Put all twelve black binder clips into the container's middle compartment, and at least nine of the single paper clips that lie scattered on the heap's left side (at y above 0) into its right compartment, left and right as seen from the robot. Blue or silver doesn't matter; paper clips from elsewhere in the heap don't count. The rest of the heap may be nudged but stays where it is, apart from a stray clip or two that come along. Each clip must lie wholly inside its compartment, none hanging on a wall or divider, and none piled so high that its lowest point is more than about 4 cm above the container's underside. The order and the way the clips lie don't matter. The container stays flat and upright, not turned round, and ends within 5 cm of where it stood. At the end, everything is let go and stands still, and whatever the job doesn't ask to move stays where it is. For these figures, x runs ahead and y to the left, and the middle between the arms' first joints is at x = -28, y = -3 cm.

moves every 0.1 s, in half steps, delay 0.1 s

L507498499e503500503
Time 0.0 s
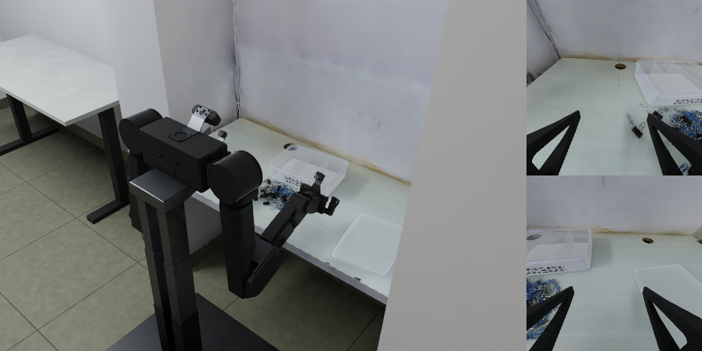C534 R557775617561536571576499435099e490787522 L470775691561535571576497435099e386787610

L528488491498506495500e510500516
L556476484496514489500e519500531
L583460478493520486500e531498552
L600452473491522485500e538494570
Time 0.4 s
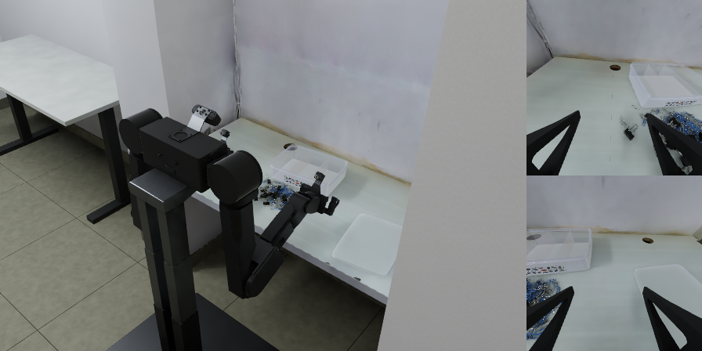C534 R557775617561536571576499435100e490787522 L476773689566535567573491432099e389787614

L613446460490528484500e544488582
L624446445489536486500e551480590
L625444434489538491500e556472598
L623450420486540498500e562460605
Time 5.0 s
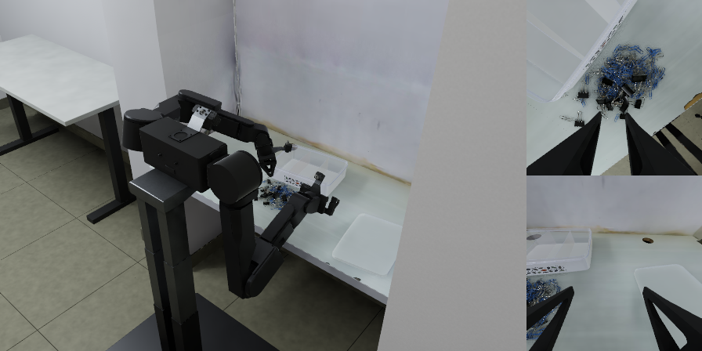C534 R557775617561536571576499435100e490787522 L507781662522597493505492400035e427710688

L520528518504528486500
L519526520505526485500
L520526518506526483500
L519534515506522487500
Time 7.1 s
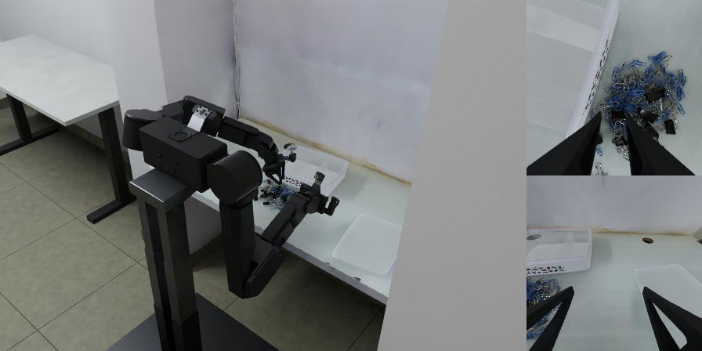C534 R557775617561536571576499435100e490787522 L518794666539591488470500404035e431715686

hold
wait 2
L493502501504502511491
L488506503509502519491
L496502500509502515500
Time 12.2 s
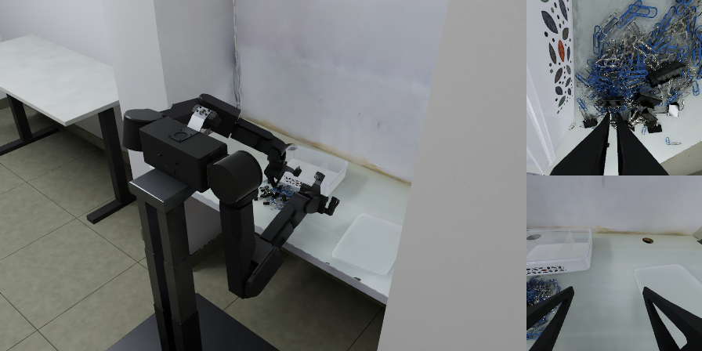C534 R557775617561536571576499435100e490787522 L511796665496600505463503407010e446709680

L523382517517516482490
L539402516517516482490
L557440515515514487490e527450484
L570466515514512489490e546466473
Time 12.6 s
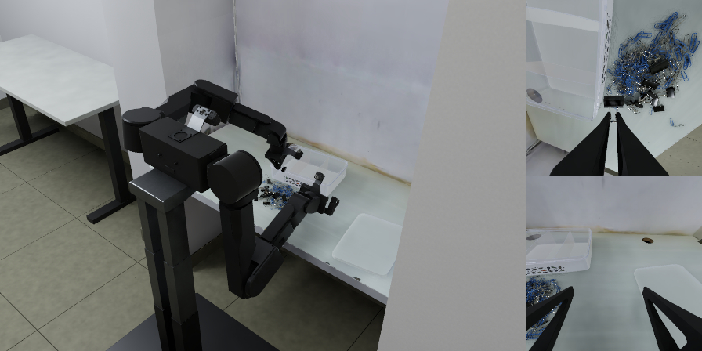C534 R557775617561536571576499435100e490787522 L516778669507598516456518412010e444698682

L579476525516508490490
L548482529510502493490
L545490541511500494490
L560496541512504492490
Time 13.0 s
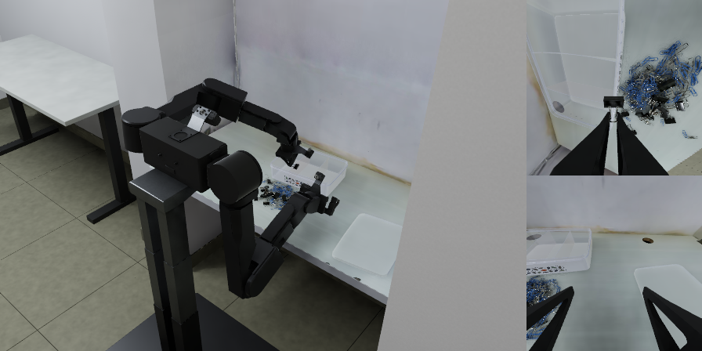C534 R557775617561536571576499435100e490787522 L528775671514597522451526417010e453695677

L566496535512502492490
L552518531507500494490
L534544536503498497490
L519560540504494500490
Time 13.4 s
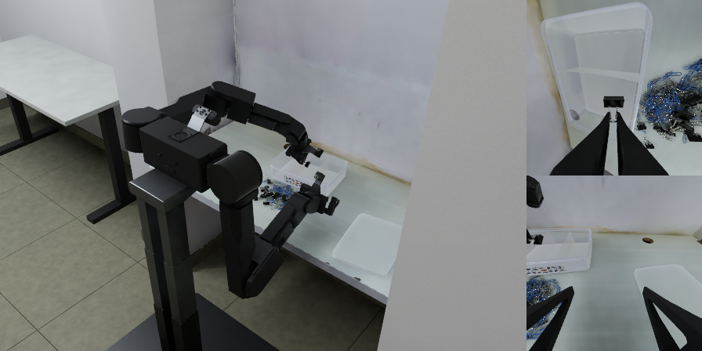C534 R557775617561536571576499435100e490787522 L539778675520594527448534421010e461696671

L510538527
L512522521
L514522522
L513522524
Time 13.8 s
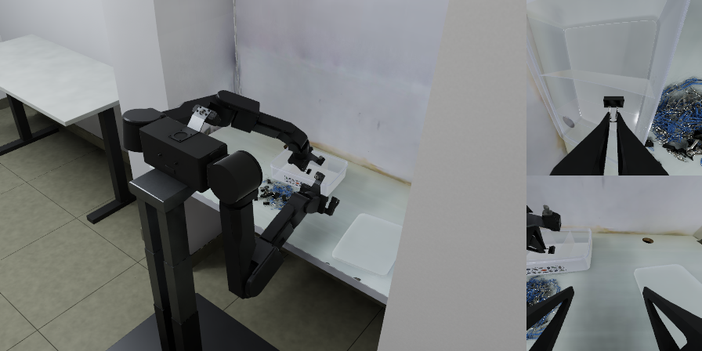C534 R557775617561536571576499435100e490787522 L541787679519594528449534421010e465703667

L505526518
L504520515
L506510516
L507504514
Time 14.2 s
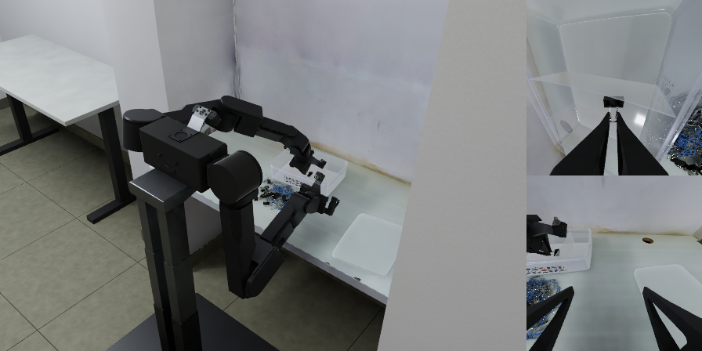C534 R557775617561536571576499435100e490787522 L543792681519594528449534421010e468706663

L506506511
L504510511
L506510511
L504504511
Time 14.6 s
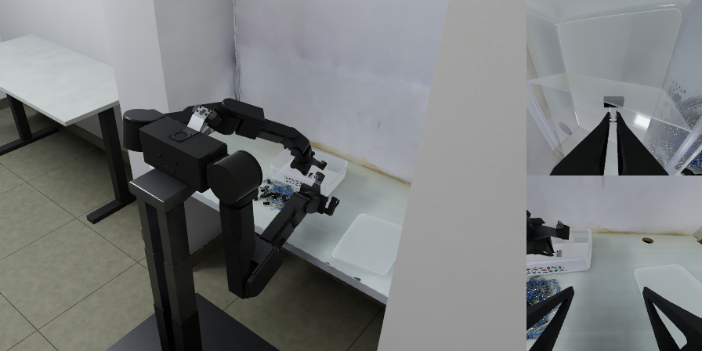C534 R557775617561536571576499435100e490787522 L544795682519594528450534421010e469708661

L502498510e497508503
L501494507e493504506
L502496501495496497490
L501494507
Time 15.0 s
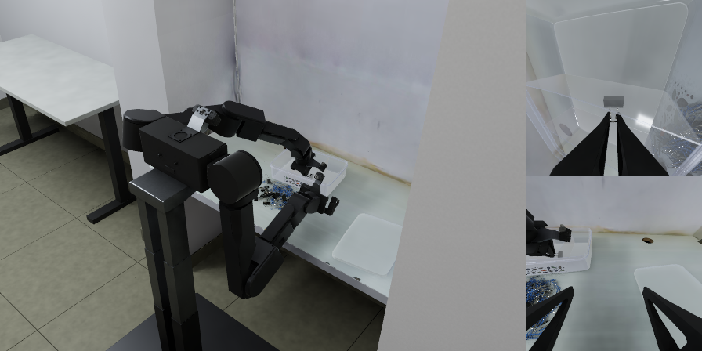C534 R557775617561536571576499435100e490787522 L544796682519594530449535422010e470710661

L501492512
L500492509
L502494505
L503494503
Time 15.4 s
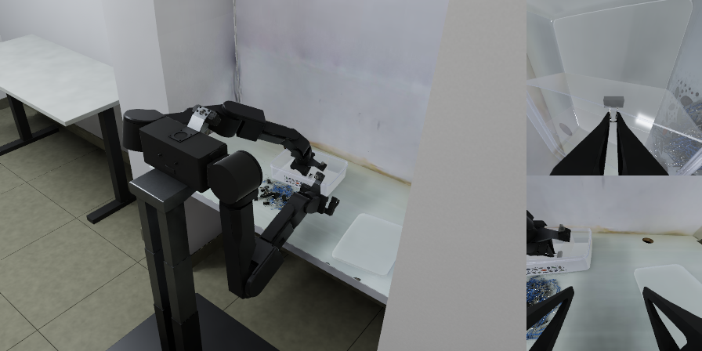C534 R557775617561536571576499435100e490787522 L544796683518594530449535421010e470710661

L502494505
L502494505
L502494505
L503494503
L501494503
L501494503
L501494503
L501494503
L501494503
L501496503
L501494503
L501494503
L501496503
L501494503
L501494503
L501494503
L501494503
L501496503499500497518
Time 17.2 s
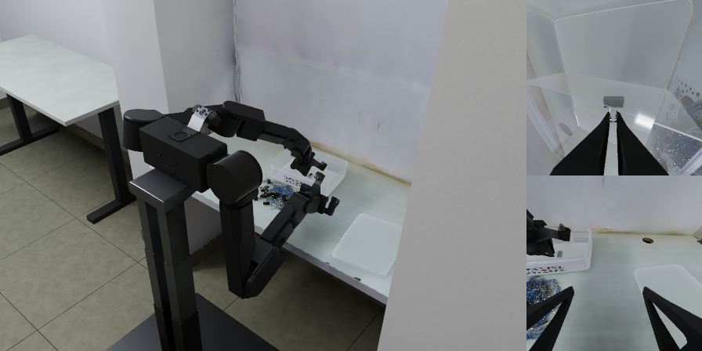C534 R557775617561536571576499435100e490787522 L544796683518594530449535421010e470710661

L501494503499500497518
L499494502500500500515
L499496502
L502494501
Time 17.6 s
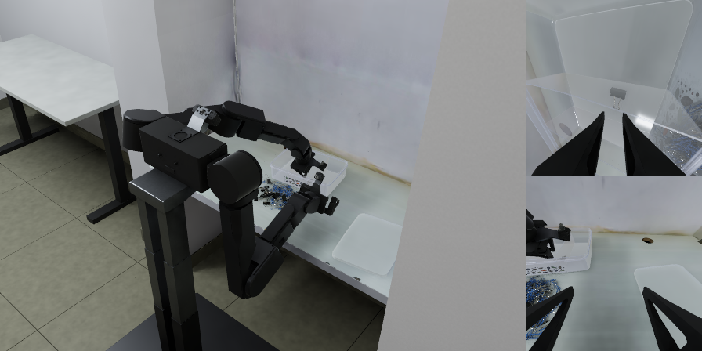C534 R557775617561536571576499435100e490787522 L544796683518594530449535421026e470710661

L501494503
L501496503
L494462493
L489428486
L487402472495502496500
L488388473496498494500
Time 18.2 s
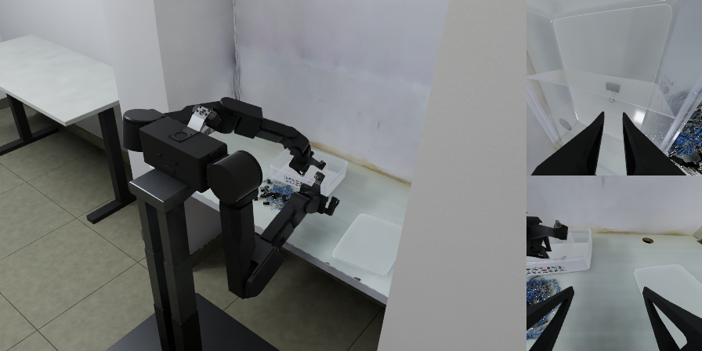C534 R557775617561536571576499435100e490787522 L541790680516594530450534420027e466707665

L477428450486490496500
L470466436481482498500
L462494430480478500500
L457506430478474501500
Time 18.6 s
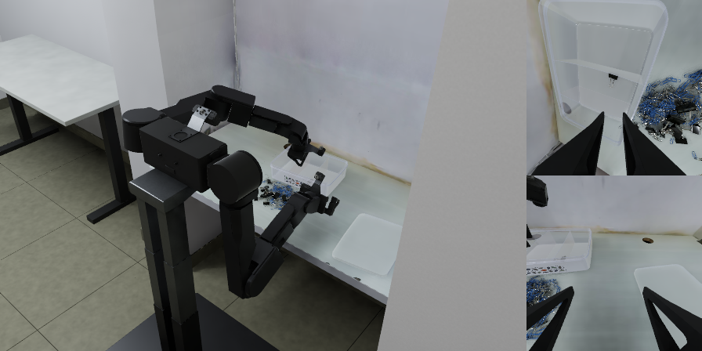C534 R557775617561536571576499435100e490787522 L537777673514595526463530412027e459699672

L456508427477472503500
L457502432478470501500
L460502433479472502500
L458508434480472504500e488506508
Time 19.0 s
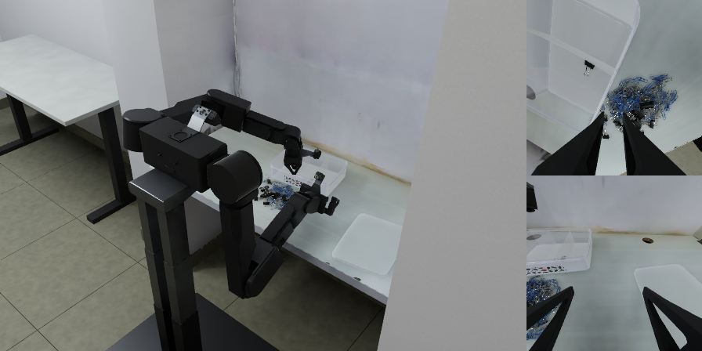C534 R557775617561536571576499435100e490787522 L529779661508599515486516402027e455704675

L462522439480470504500e497508501
L466530454487474505500
L479522468491486505500
L484528473491492505500
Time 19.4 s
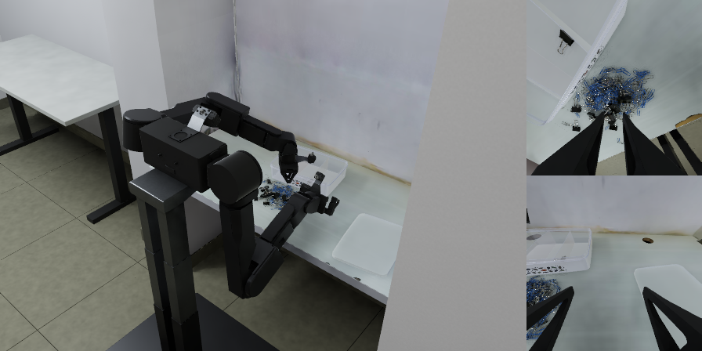C534 R557775617561536571576499435100e490787522 L523783652502600505508505400027e454707675

L489526480493490501500
L493526481493492501500e507506494
L493518481495496502500e510496493
L499510497
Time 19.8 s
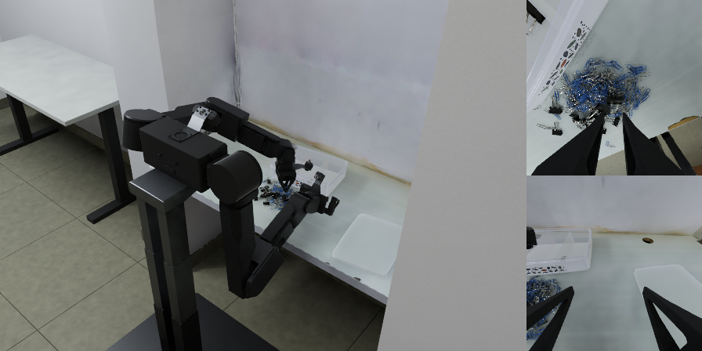C534 R557775617561536571576499435100e490787522 L520790647500600499515499401027e454712674

L502508501
L502512501
L503512503
L501516503
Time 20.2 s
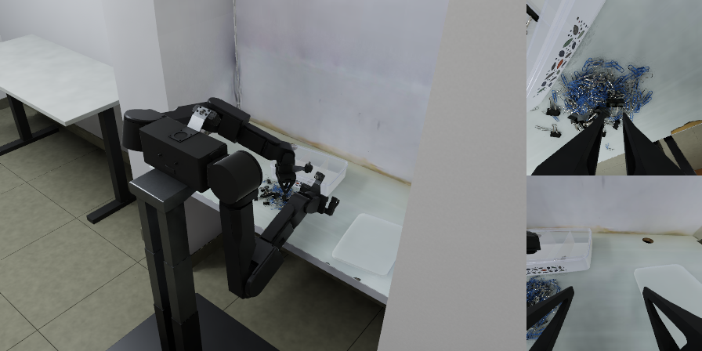C534 R557775617561536571576499435100e490787522 L521792647501600501515501401027e455712674

L499516502
L501514503
L502508501
hold
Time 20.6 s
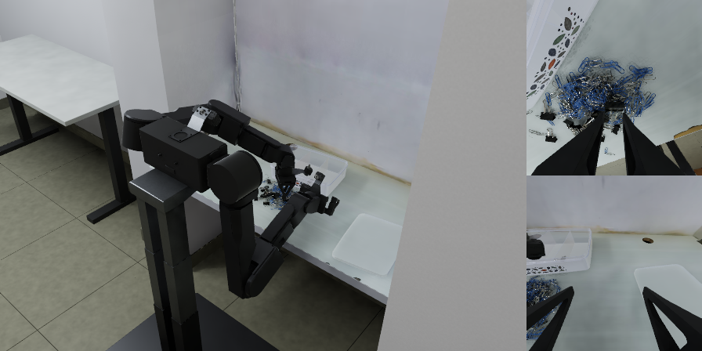C534 R557775617561536571576499435100e490787522 L520795647500600500516500401027e456714673

L503498503
L503498503
L503498503
L503498503
L503498503
L503498503
L501498503
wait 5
L500504500500500500519
L499510502500500500519
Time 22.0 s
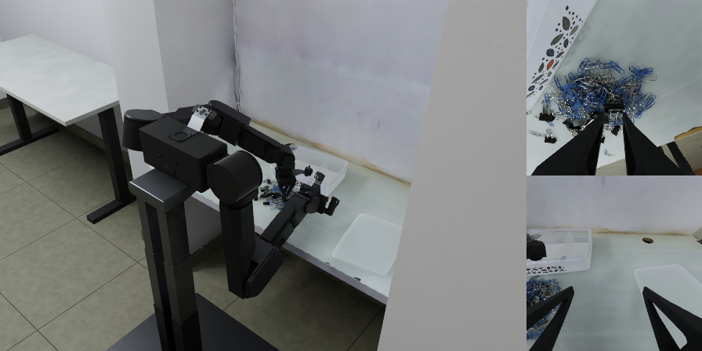C534 R557775617561536571576499435100e490787522 L521795647500600500516500401031e456714673

L499510502500500500511
L498516499
L496518498
L496516498
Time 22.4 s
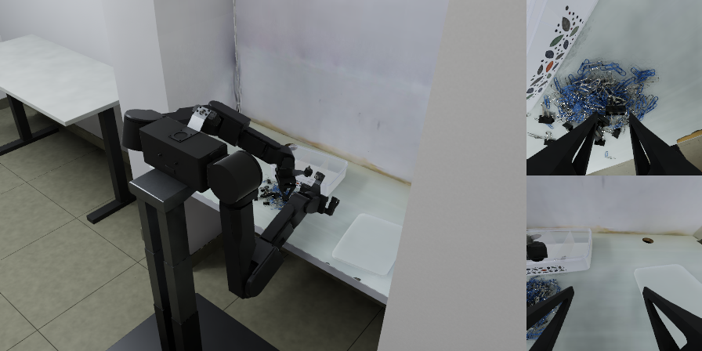C534 R557775617561536571576499435100e490787522 L521796648501600501516501401046e456715673

L497516497
L498516499
L497514497
L496510498
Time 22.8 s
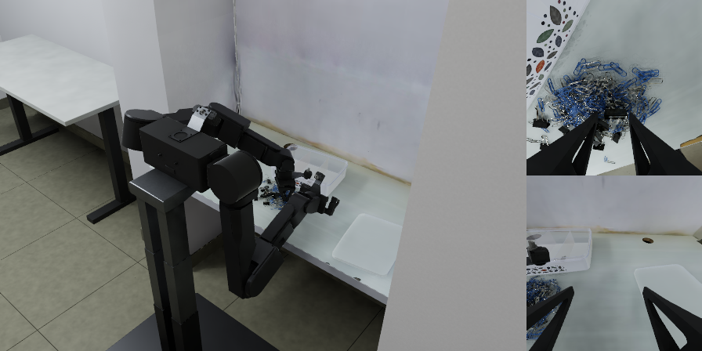C534 R557775617561536571576499435100e490787522 L520799648501600501515501401046e456716672

L499506497
L499506497
L498506499
L498506499
L498506499
L498506499
L498506499
L498504499
L496504498
L496504498
L496504498
L497504497
L497504497
L497504497
L497504497
L497504497
L500500500
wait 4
L498500499500500500460
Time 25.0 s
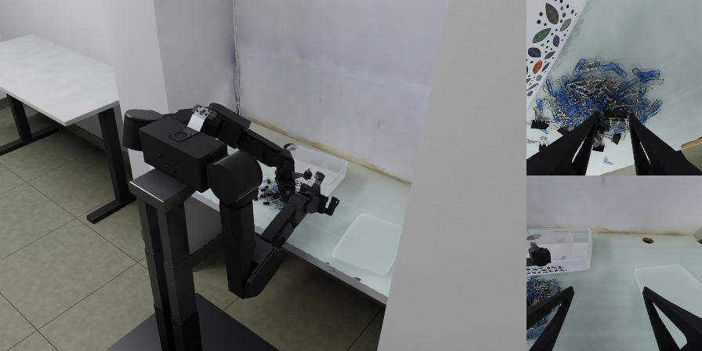C534 R557775617561536571576499435100e490787522 L520800648501600501515501401046e456717672

L497502497500500500460
L495502496500500500468
L495502496500500500469
L495502496500500500469
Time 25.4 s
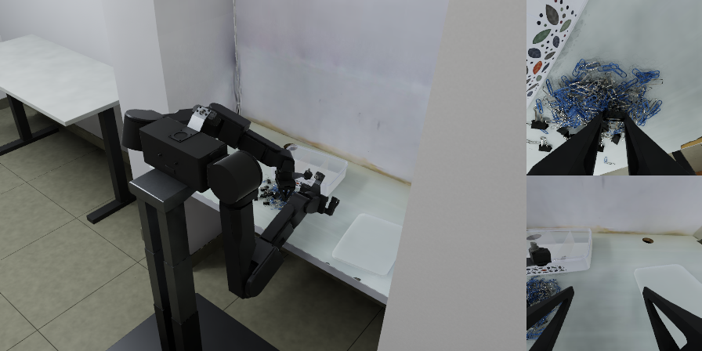C534 R557775617561536571576499435100e490787522 L521799648501600501516501401031e456717672

L495502496500500500469
L495502496
L495502496
L495502496
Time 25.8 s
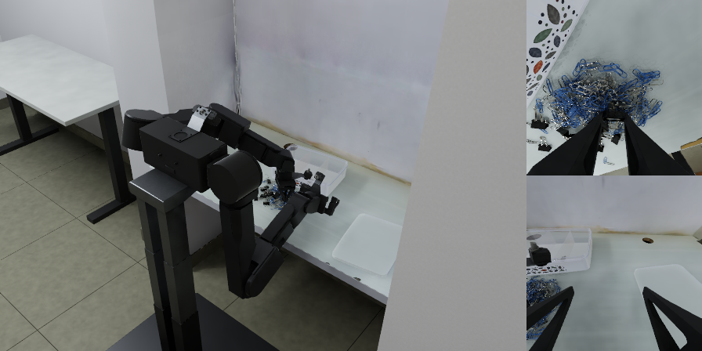C534 R557775617561536571576499435100e490787522 L521800648501600501516501401031e456717672

L495502496
L496476498501504498490
L500452500501506498490
L510430511503516488490
L524416533507522481490
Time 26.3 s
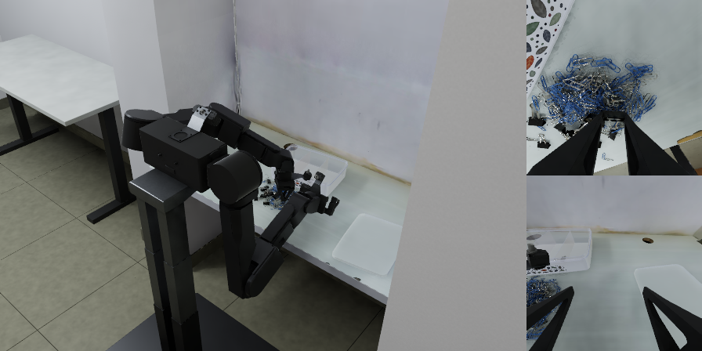C534 R557775617561536571576499435100e490787522 L520797646501600500512500401031e456715673

L523414546512524479490
L527416541511526476490
L528420535510530478490
L531424543513528477490
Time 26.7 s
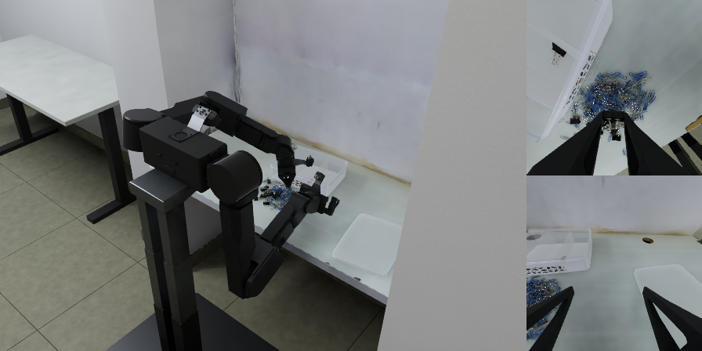C534 R557775617561536571576499435100e490787522 L525784652515599505493506400031e452706677

L538440552514526478490
L542458561515524481490
L545472574517520482490
L546476583520518481490
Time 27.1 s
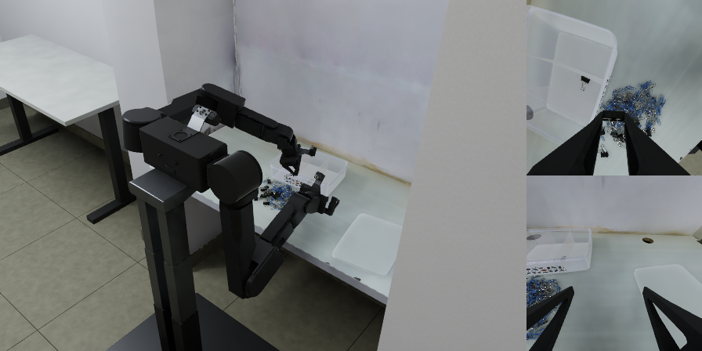C534 R557775617561536571576499435100e490787522 L533776659531595508473517405031e450700678

L531478558514508489490
L531478556514508489490
L545476556516522483490
L534478546513510491490
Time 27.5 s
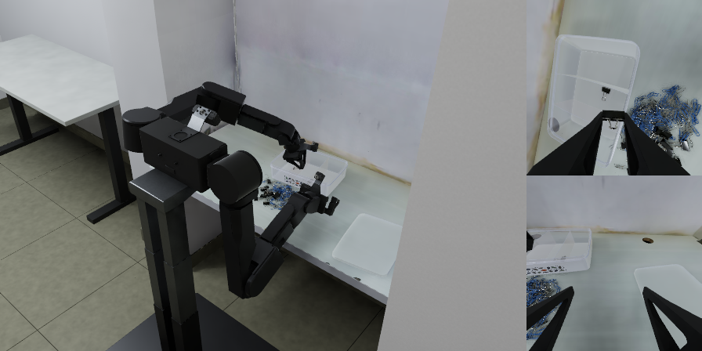C534 R557775617561536571576499435100e490787522 L539776669540591512465528411031e451698678

L533488553513504491490
L543500550515514487490
L534528551510506493490
L524544544505498498490
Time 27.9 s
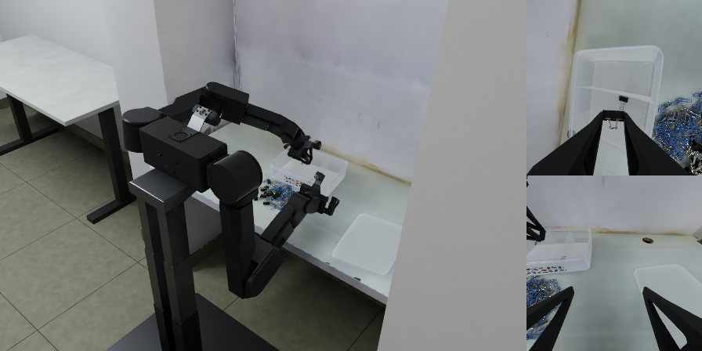C534 R557775617561536571576499435100e490787522 L547776678550585515457540419031e455699675

L514556533
L508530521
L512512521
L512512521
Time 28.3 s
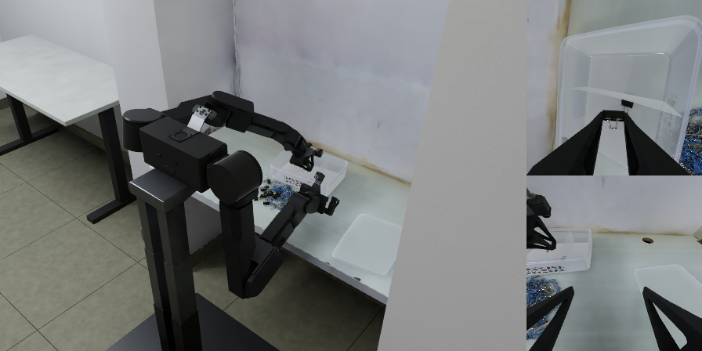C534 R557775617561536571576499435100e490787522 L549787682549586516457540419031e460705671

L514514522
L507520514
L506514511
L508504512
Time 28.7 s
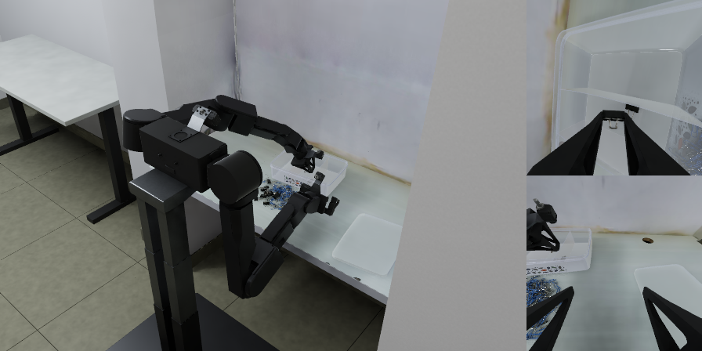C534 R557775617561536571576499435100e490787522 L551791685550585516458540419031e463708668

L509500513
L508502510
L507504510
L507504508
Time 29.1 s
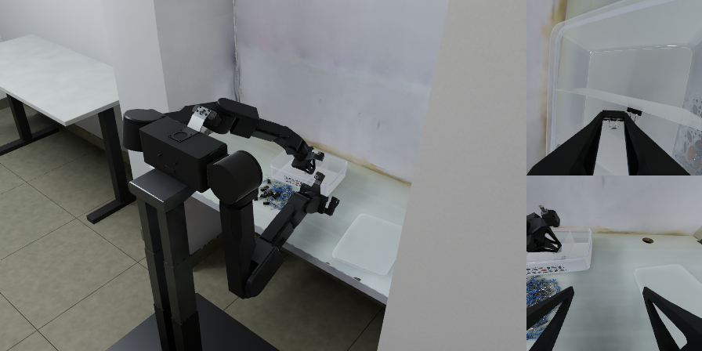C534 R557775617561536571576499435100e490787522 L551794686550585517458541419031e464710666

L506498507
L506492505
L506488505
L505488504
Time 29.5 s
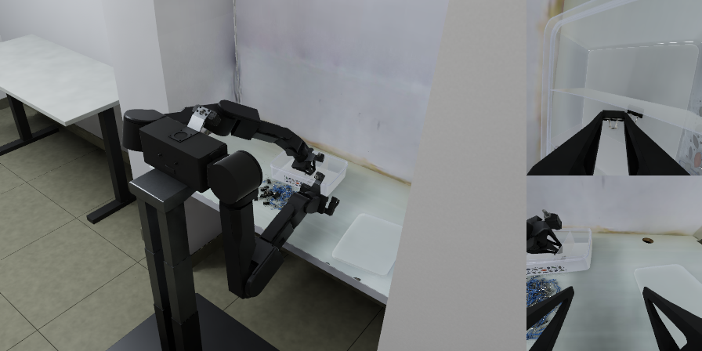C534 R557775617561536571576499435100e490787522 L552795687550585517458541419031e465711665

L505488503
L505488503
L505488503
L505488503
L505488503
L505488503
L505488503
L505490503
L503494499
L503496499
L501496498
L503496499
L501496498
L503496499
hold
hold
L503496499
L503496499
L503496499
L503496499
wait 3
L500498500501502498514
L500498500501502498508
L497500501500500500507
